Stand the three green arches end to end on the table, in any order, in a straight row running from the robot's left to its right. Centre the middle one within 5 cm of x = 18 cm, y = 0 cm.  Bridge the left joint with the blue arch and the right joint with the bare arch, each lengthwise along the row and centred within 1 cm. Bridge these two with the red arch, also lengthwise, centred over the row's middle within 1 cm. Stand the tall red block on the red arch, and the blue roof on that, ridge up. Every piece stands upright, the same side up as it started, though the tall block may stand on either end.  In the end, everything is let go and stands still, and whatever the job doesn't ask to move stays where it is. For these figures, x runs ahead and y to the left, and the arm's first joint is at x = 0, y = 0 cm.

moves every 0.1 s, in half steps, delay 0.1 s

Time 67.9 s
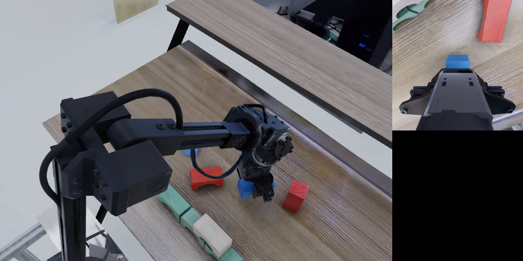C552 R529640324501600499524499403029

R502494500
hold
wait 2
R485496495500516500490
R467492490500534500490
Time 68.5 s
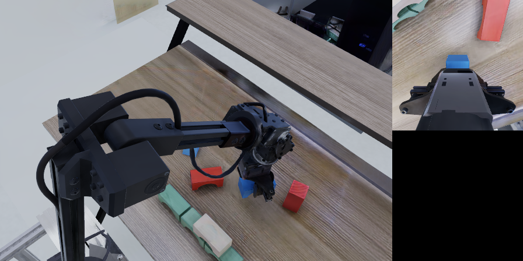C552 R530638324502600500522499403029

R456486487500538500490
R450488488500534500490
R452486487500536500490
R452486485500536502490
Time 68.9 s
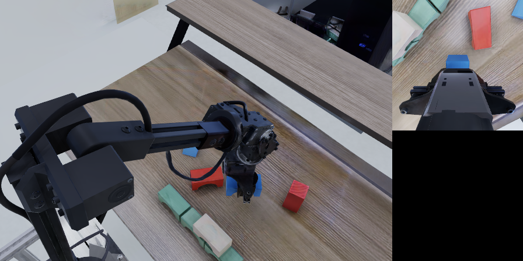C552 R522635322502600500495500400029

R452486485500536500490
R450486486500536502490
R448486484498534502490
R450486484498536502490
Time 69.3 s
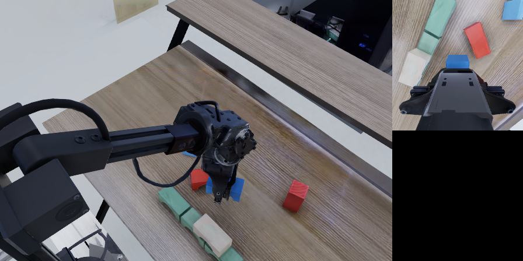C552 R514631319503600500468501405029

R448488486500536502490
R448488486500536502490
R448496484499536504490
R449504482499538504490
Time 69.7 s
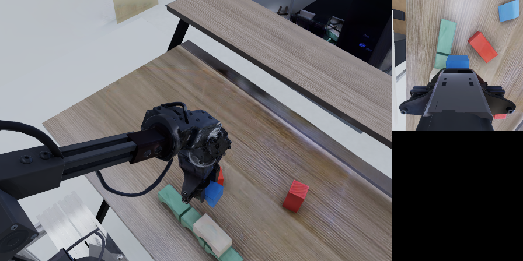C552 R505628316502600500443501418029

R466524485497526505490
R482536492498512502490
R488540492499510504490
R493526495498506502490
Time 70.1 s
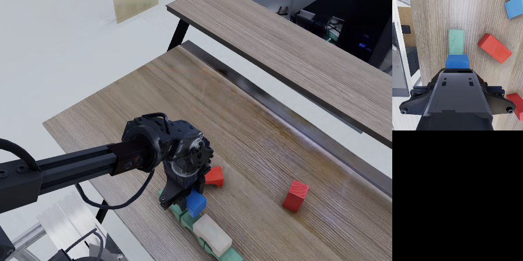C552 R499631314500600499431499428029

R493524497
R496526499
R495528497
R495524495
